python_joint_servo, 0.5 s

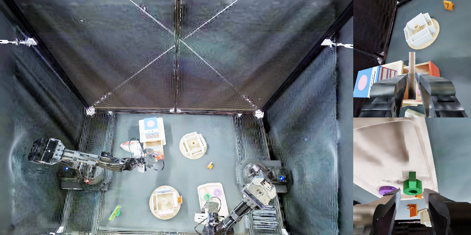R joints 46 27 9 -23 87 153, -182 -186 53, 63 -8 -77, 14 99 1, 30. L joints -5 -20 45 56 41 -38, 90 125 195, 50 -58 -65, -84 -12 -53, 10. Camera -224 9 1256, 44 -1 -90, 1 -100 2
right.servo_j([0.804, 0.477, 0.156, -0.396, 1.513, 2.671])
right.gripper.move(0.030)
left.servo_j([-0.085, -0.350, 0.785, 0.979, 0.719, -0.667])
left.gripper.move(0.010)

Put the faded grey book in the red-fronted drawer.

left.servo_j([0.038, -0.277, 0.905, 1.219, 0.540, -0.892])
left.gripper.move(0.000)
